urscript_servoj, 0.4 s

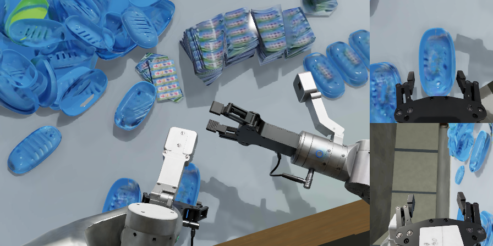R joints 2 45 -31 -95 118 24 21, 445 -90 133, 61 79 4, 9 -1 -100, 69. L joints -61 35 91 -120 -114 29 67, 349 11 55, 42 -24 -87, -50 -87 0, 69. Camera 119 64 816, 44 -13 -89, -28 -96 0
servoj([0.0411, 0.7806, -0.5394, -1.6597, 2.0656, 0.4226, 0.3662]) # right
rq_move(3) # right
servoj([-1.0571, 0.6144, 1.5913, -2.0935, -1.9931, 0.4997, 1.1645]) # left
rq_move(4) # left

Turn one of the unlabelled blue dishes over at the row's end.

rq_move(0) # right
servoj([-1.1853, 0.6458, 1.5049, -2.0053, -2.0849, 0.6820, 1.0509]) # left
rq_move(0) # left
